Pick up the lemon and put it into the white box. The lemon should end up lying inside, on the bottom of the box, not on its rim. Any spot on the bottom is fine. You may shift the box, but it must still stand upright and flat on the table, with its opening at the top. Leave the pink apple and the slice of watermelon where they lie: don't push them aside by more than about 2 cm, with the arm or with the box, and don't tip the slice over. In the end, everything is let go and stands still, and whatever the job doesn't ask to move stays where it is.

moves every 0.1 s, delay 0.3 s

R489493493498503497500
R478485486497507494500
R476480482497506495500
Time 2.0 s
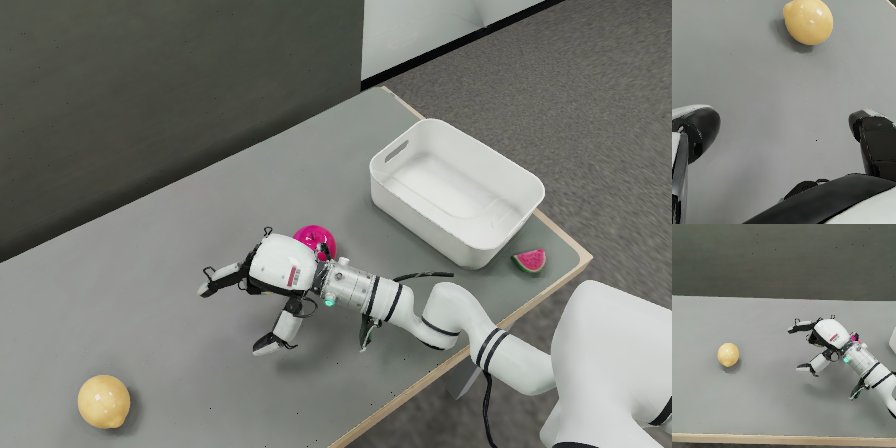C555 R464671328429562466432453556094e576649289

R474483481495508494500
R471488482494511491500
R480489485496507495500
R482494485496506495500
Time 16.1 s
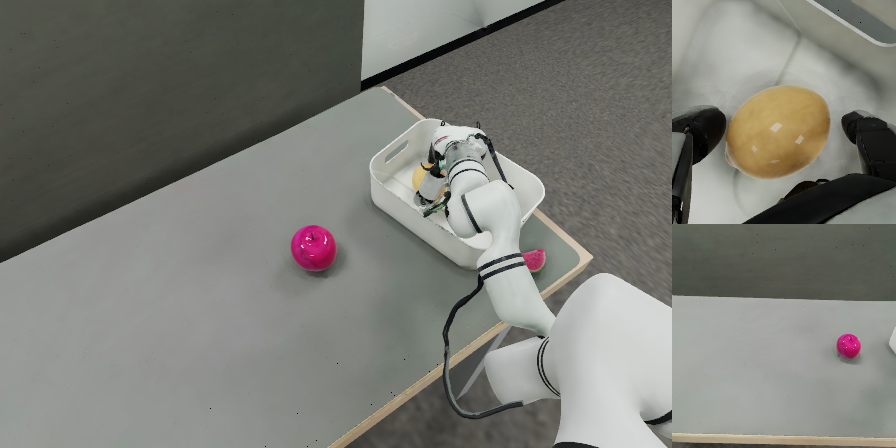C555 R547684407481597514528492596087e565648302

hold
R500479499
R500459498
R500444499
R499444497
R498446493
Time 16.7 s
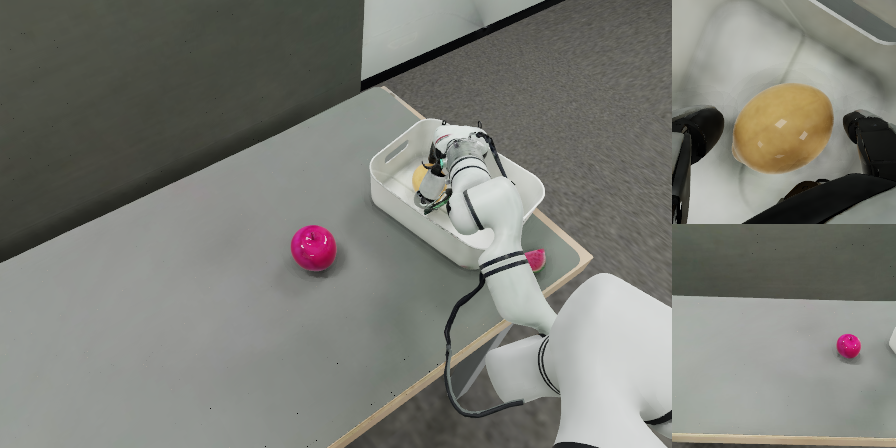C555 R547680406481597512529494596088e565647303

R498447491
R499467494
R500488498
hold
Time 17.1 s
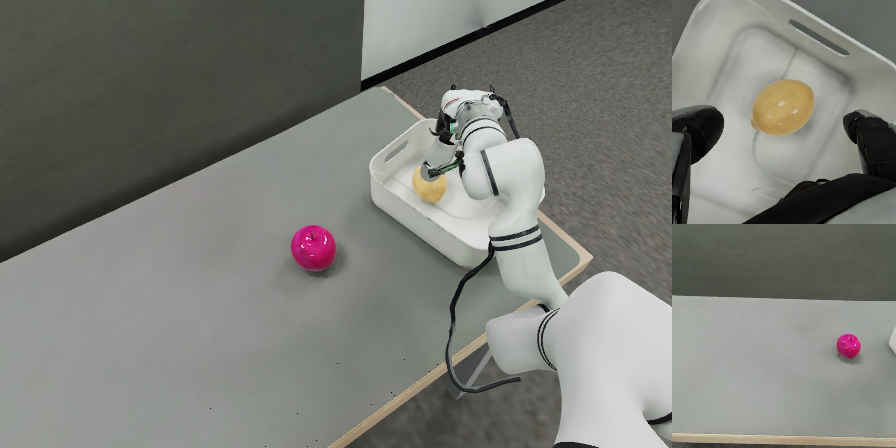C555 R547659404481597513529493596088e565643311

hold
hold
hold
hold
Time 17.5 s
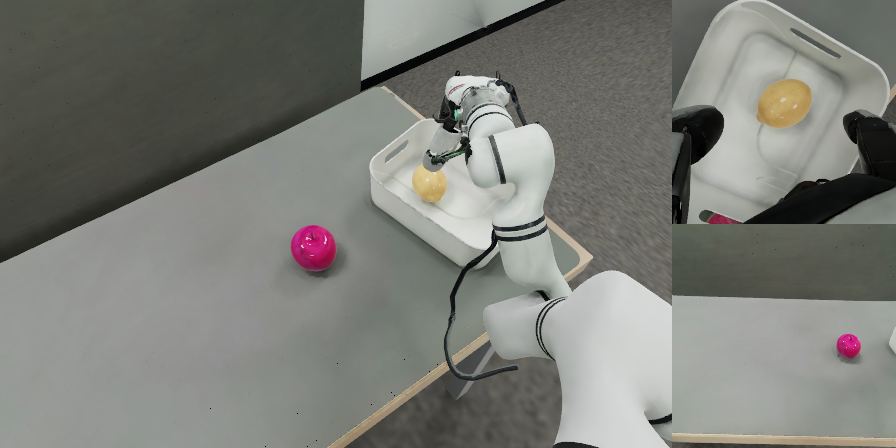C555 R547653403481597514529492595088e565642314

hold
hold
hold
hold
hold
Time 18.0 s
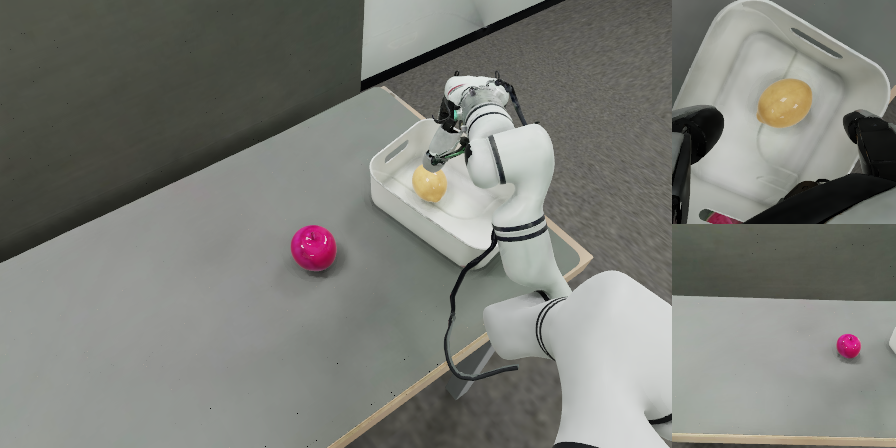C555 R546653403481597514528492596088e565642314

hold
hold
hold
hold
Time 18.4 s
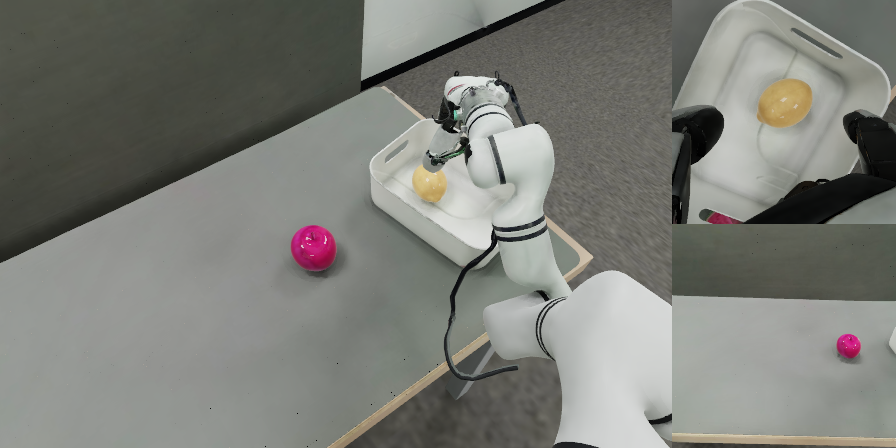C555 R546653403481597514528492596088e565642314

done
